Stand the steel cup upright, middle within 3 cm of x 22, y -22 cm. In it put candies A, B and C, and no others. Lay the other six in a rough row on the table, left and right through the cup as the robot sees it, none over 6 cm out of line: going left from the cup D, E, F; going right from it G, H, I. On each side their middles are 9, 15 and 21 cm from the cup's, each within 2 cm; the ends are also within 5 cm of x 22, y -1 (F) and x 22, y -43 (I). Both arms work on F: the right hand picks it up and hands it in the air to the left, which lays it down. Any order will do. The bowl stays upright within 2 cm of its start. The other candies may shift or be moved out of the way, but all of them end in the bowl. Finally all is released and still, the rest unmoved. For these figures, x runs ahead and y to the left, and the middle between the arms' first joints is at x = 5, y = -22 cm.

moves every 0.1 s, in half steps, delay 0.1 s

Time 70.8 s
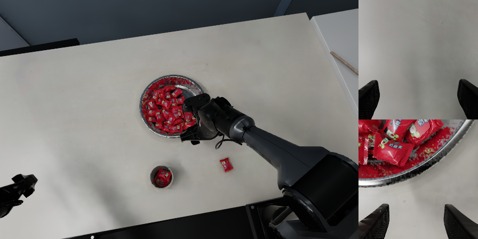C572 R518680297499600501595501531057 L395654257488591540582486555084

R451490564500506498500
R453490564500506498500
R453488564500506498500
R457488561500506498500
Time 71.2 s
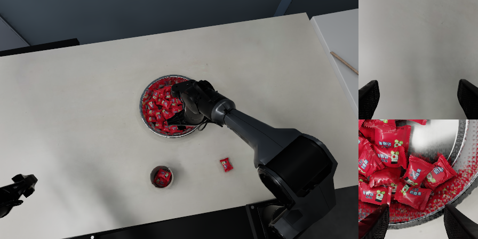C572 R508680308498600502596502527057 L395654257488591540582486555084

R472490542
R479490533
R482490530500502498500
R482490530
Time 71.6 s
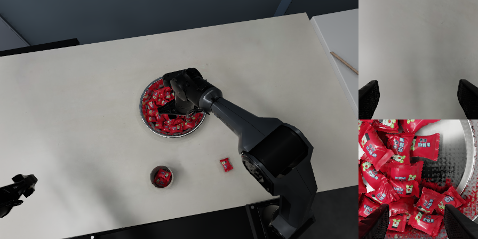C572 R502679315498600502597502524057 L395654257488591540582486555084

R484490528
R489490523
R492490517501502496500
R494490515
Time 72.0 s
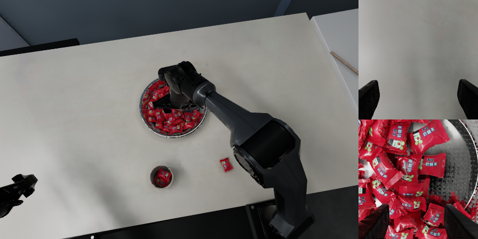C572 R499679319497600502597502523057 L395654257488591540582486555084

R494490515
R494490515
R496490514
R501490510
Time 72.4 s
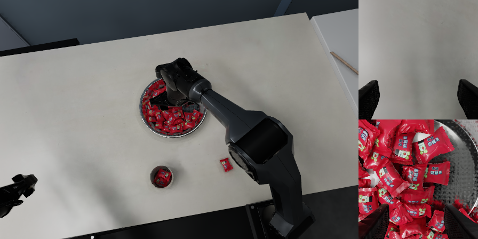C572 R496679321497600502598502522057 L395654257488591540582486555084

R505490507
R507490505
R506490503
R506490503
